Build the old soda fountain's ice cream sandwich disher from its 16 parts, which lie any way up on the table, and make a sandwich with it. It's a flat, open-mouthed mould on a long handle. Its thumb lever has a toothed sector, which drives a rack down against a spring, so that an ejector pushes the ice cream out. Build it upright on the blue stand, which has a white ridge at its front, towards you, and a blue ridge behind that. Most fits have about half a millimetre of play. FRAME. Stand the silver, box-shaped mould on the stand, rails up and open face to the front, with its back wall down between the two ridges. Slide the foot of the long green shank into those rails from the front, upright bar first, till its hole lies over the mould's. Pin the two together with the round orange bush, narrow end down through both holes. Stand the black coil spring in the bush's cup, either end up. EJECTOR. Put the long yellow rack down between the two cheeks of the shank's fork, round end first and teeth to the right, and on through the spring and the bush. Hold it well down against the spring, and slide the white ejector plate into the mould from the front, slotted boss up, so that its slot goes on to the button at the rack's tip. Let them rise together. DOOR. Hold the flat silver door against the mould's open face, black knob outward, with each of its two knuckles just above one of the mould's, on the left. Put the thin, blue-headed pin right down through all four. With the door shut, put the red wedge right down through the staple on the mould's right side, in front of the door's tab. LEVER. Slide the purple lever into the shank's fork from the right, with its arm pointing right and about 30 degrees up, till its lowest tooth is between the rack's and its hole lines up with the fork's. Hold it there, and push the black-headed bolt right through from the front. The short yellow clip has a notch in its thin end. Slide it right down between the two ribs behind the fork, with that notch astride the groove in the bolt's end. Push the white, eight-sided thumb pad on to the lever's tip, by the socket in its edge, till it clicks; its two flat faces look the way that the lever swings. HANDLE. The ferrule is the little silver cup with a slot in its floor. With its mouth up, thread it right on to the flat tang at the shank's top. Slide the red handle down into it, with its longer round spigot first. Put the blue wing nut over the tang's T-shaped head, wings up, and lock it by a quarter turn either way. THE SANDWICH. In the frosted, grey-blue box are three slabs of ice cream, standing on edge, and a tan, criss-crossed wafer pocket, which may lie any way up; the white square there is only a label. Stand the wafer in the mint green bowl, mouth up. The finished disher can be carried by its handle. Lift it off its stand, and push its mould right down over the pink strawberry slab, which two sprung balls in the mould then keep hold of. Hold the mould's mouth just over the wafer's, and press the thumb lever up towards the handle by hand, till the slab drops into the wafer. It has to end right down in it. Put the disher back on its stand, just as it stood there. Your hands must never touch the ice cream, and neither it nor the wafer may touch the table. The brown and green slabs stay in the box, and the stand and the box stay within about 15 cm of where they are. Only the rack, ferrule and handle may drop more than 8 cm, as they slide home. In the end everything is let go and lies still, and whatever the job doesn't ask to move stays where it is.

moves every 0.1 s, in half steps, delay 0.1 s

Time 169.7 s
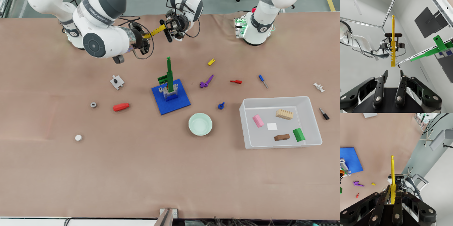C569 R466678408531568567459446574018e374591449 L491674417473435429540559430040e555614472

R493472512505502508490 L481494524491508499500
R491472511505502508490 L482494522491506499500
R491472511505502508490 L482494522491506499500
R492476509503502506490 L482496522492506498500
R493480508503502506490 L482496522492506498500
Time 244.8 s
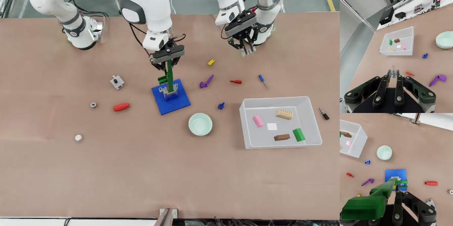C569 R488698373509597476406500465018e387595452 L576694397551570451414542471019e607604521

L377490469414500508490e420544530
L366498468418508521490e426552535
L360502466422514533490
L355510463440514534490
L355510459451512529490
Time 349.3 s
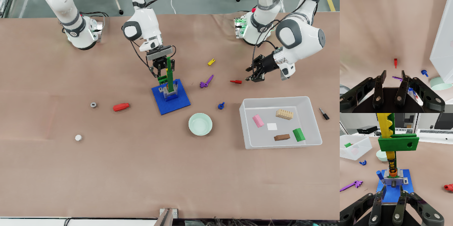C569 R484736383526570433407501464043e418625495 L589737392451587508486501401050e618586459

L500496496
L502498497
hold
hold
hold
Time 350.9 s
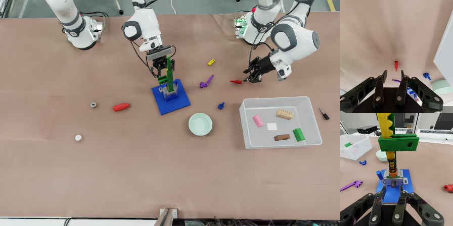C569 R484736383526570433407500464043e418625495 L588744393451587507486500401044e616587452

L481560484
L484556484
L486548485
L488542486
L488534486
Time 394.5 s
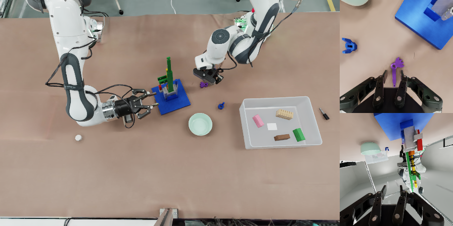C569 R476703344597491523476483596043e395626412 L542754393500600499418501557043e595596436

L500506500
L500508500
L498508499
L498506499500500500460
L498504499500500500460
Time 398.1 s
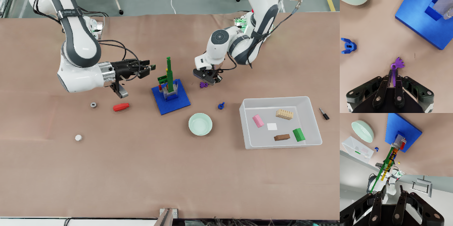C569 R471685380575546548435540564043e380595443 L542755392501600499417501556011e595596435

R494480561439456506500
R497478561435452504500
R501476561432448502500
R508474565427442499500
R511474569421436496500
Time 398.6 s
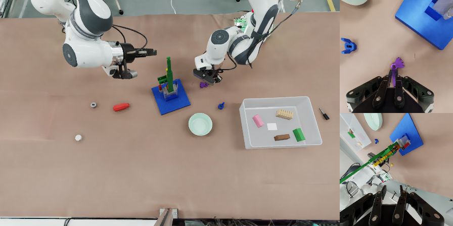C569 R471683393558566547419555522043e370589451 L542755392501600499417501556011e595596435

R516472572417426491500
R517472573412420488500
R522470573408412483500 L499496502
R526470571404408481500 L499490502
R528470570403402475500 L497472505502496501490
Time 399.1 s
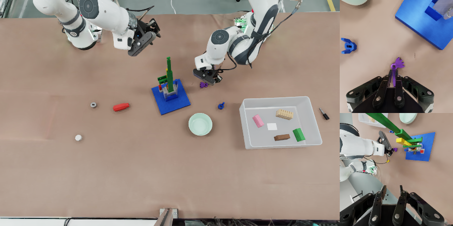C569 R475680409541585532431552450043e357586458 L542755392501600499417501556011e595596436

R531468569402398473500 L495452509503494499490
R531466565403396471500 L483424525504480500490
R531464562404396467500 L474398536507468500490
R530462555409400465500 L466372554510452499490
R528460551412404464500 L460356567513442498490
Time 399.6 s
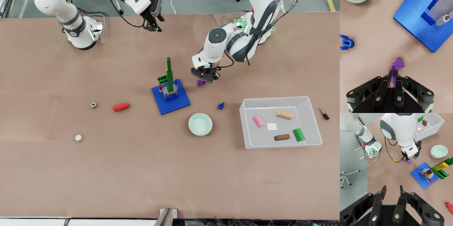C569 R482678424545589507490512401043e347586461 L537749397500600504411498545011e596594441

R525458545420414467500 L455346576515436502490
R523456539426422468500 L452344581519434504490
R520456533437432470500 L448342585524434510490
R520456528443440471500 L444340588530436513490
R519456523449448472500 L441338588535438519490
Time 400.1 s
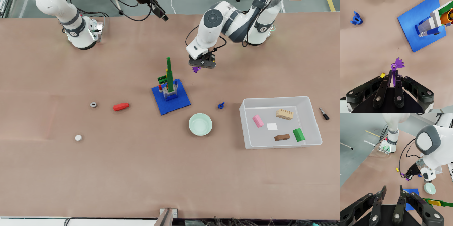C569 R486675433561579496536468413043e340587462 L525726409494598517400493503011e602588457

R517458519454454475500 L437336588541440522490
R515460514462462478500 L434336589545444526490
R513460510467466481500 L432336588550448529490
R513462505473474482500 L434344584551456532490
R511462504477478484500 L437352584550462534490
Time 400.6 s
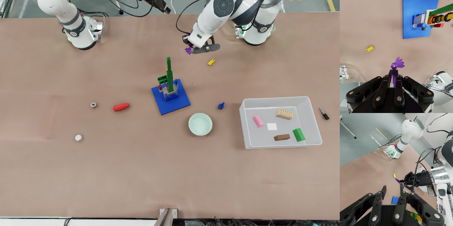C569 R488672437570571495550446433043e338587459 L513701422472588538408486464011e608586469

R511462502480482486500 L445370574545470531490
R511464502482482487500 L452386569540478531490
R510464499484486488500 L462404557531484525490
R508464498486488489500 L469418549526490522490
R509466496489492491500 L477430540518492520490
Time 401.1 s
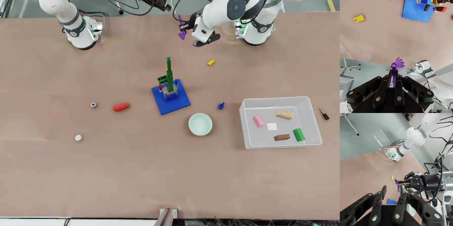C569 R488671438574568496553439442043e338588457 L505688431455573552417486447011e612585472

R508468495491494492500 L479436536513494517490
R509468493493496491500 L483442532510496515490
R509468493493496491500 L486444531508498514490
R507468492494498494500 L488448528505498515490
R507468492494498494500 L490450524504498514490
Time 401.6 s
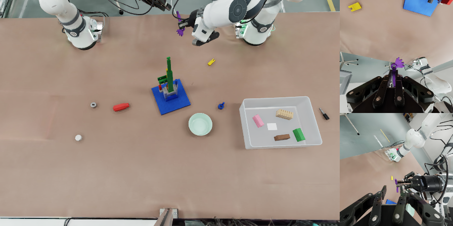C569 R488671439574567497553438443043e337588456 L503686432452569554418487444011e612585471

R507468492494498494500 L490450524504500514490
R507468492494498494500 L492452525504500514490
R507468492494498494500 L492452525504500514490
R507470492494498494500 L490452524502500513490
R508472491494498494500 L490452524502500513490
R506480490 L490452524502500513490
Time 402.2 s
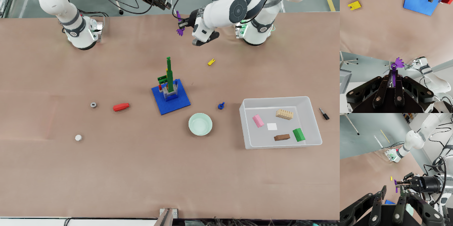C569 R488669439575566497553436444043e337588456 L503685432452569554418487444011e612585471

R506486490 L491452523502500513490
R506488490 L491454523502500513490
R506490490 L491454523502500513490
R506490490 L491454523502500513490
R506490490 L491454523502500513490
R506490490 L491454523502500513490
R506490490 L495458520500500512490
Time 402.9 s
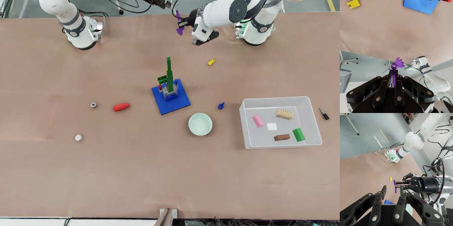C569 R489669439576565497553436445043e336588456 L502683433450567555419486444011e613585472

R506490490 L499470513499500509490
R505494491 L504484509
R505496496 L506496506
R504498498 L506504506
L507504504
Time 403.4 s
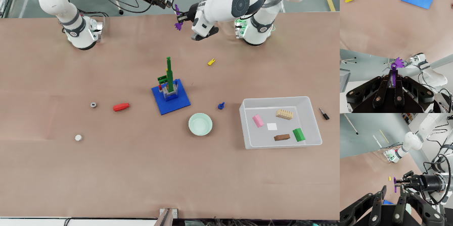C569 R489667438576564496552435445043e336588456 L501679435448566555419484444011e614585474

L506504506
L506504506
L506504506
L506504506
L506504506
L507504504
L505504503
L503502502
hold
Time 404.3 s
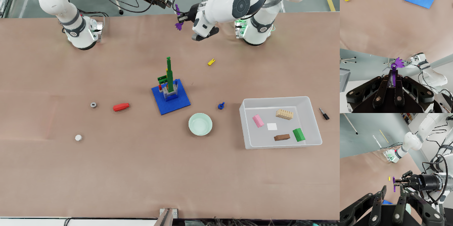C569 R489667438577564496552434445043e336588456 L502680435448565555419483443011e614585475

hold
hold
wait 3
R517512503500500500477
R531520507500500500477
R543528509501500498478
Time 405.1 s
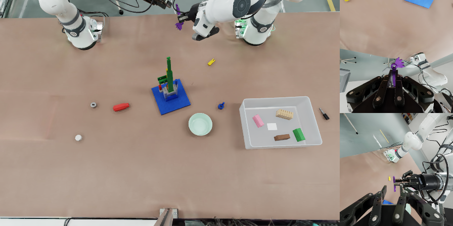C569 R490668438576565495553435446026e338588456 L502679435448565555419483444011e615585475

R552528510502500497494
R546524509
R540518503
R532514500
R528510500505504496500
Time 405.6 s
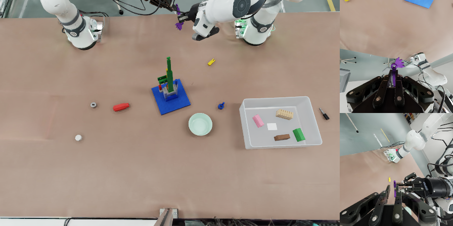C569 R496673439576565496554434447020e347587455 L502679435448565555419483444011e615585475

R523510500505504496500
R521508501505504496500
R521508501506504497500
R521510501506504497500
R521508501506504497500
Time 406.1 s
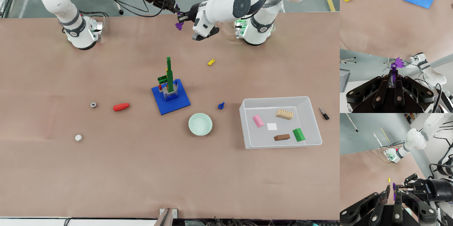C569 R499675439576565496554434448020e352587455 L502679435448565555419483444011e615585475

R516506500505504496500
R513502501505504496500
R509500501505504496500
R507498500505504496500
R504498500505504496500
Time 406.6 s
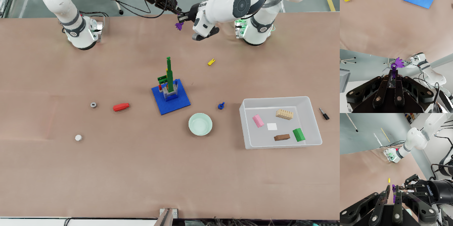C569 R501676439575565496554434448020e354587454 L502679435448565555419483444011e615585475

R504498500505504496500
R504498500505504496500
R504498500505504496500
R504498500505504496500
R504498500505504496500
R503500502504504498500
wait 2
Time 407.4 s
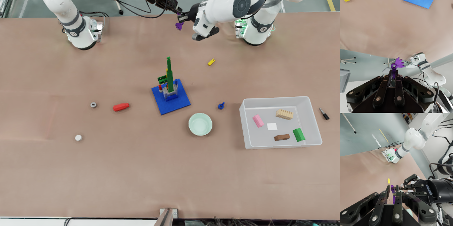C569 R501676439576564496552435445020e355587454 L502679435448565555419483444011e615585475

hold
hold
R499498502500498500480
R499498502500498500480
R499498502500498500481
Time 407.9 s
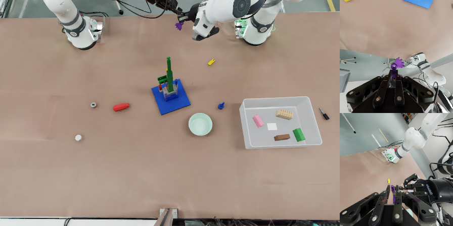C569 R501676439576564496552435445008e355587454 L502679435448565555419483444011e615585475

R500498500500500500492
R500498500500500500492
R498498499501500498492
hold
hold
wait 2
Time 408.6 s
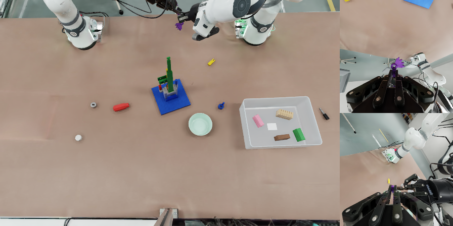C569 R502676439576564496552435445008e355587454 L502680435448565555419483444011e615585475

hold
hold
hold
hold
hold
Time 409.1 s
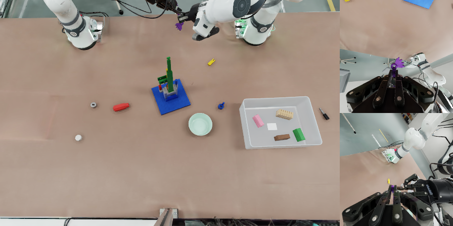C569 R502676439577564496552434445008e355587454 L502680435448565555419483444011e615585475

L500498500500500500514
L500498500500500500512
L500498500500500500512
L500500500500500500505
R497502505
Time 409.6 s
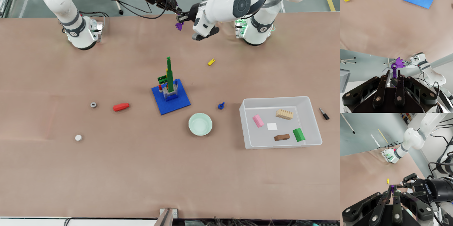C569 R502676438577563495551434445008e355587454 L502679435448565555419483444023e615585475

R497502505
R497502505
R497502505
R497502505
R497502505
R497502505
R497502505
R497502505
R497502505 L507494492
R498500503 L512488488
L517482482
L522476478
L531464472
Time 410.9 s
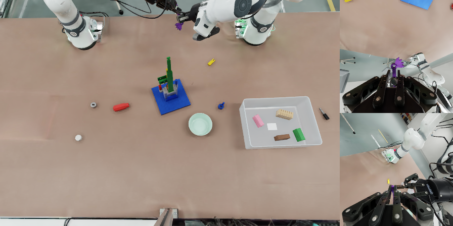C569 R501676439577563496551434444008e355587454 L502678434446565554420482443023e616586476

L540456468
L546452462
L550452458499506495500
L540466468499506495500
L531480479498506492500
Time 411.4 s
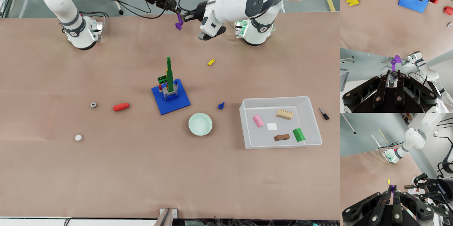C569 R501676439577564496552435445008e355587454 L507671428444563554421480442023e618586477

L522494490499504490500
L517500494499506490500
L517500494501504491500
L517500494501504491500
L517500494501504491500
L517500494501504491500
L517500494501504491500
L516498493500504493500
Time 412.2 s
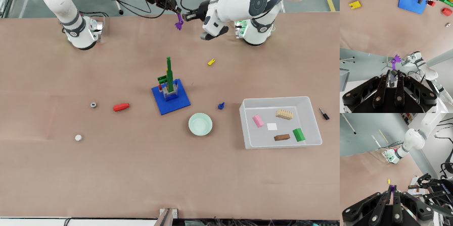C569 R501676439577564496552435445008e355587454 L509670428446564555420481443023e618586478

L510496492499502495500
L503498495
hold
hold
hold
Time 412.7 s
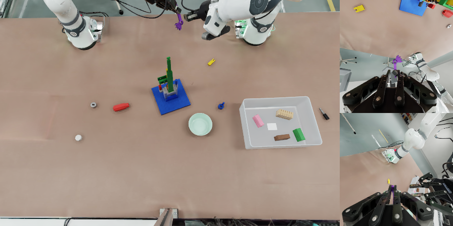C569 R501676439577564496552435445008e354587454 L510670427447565554420482443023e618586477

R497506485508510502492 L500506484496506502500
R493512468516522505492 L500508468494512506500
R484522433534546509492 L499520423483528518500
R478528408549568511492 L497534382474544529500
R473534389560584512492 L494552345466558538500
R471540381565592512492 L487566325464564541500
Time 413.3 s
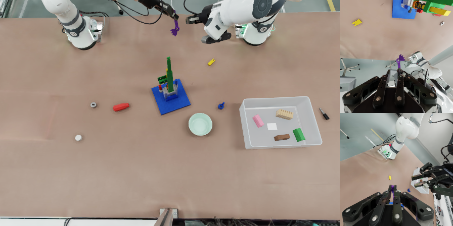C569 R496678427571569490537451421008e354586457 L513671415449568553415466460023e614586469

R468546377567598512492 L480574328465564540505
R466550376568604510492 L475576341468562539505
R464550376568608507492 L474570366471556534506
R460550379569612506492 L474564387472552532500
R459546385567610505492 L475558404476546530500
